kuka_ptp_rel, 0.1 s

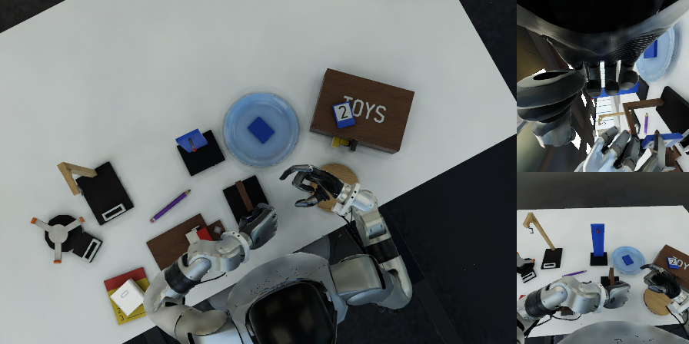R joints 29 -25 -4 -23 33 -1 40, 189 -102 171, -4 92 39, -98 -11 15, 52, tips -9 -60 139, -11 -126 136, 5 -76 88, 19 -80 86, 30 -85 75. L joints -24 32 -45 -40 73 -48 -45, 173 -11 82, 51 6 -86, -19 -96 -18, 40, tips -4 70 136, -5 124 135, 7 79 84, 22 81 85, 36 82 77. Camera 183 -22 1339, 6 -3 -100, -40 -92 0

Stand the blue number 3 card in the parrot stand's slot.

R: PTP_REL {A1 0.05, A2 -0.03, A3 -0.05, A4 0.00, A5 0.03, A6 0.01, A7 0.00}
R: GRIP(55.8)
L: PTP_REL {A1 0.27, A2 0.07, A3 0.11, A4 -0.09, A5 0.02, A6 0.00, A7 0.38}
L: GRIP(0.0)
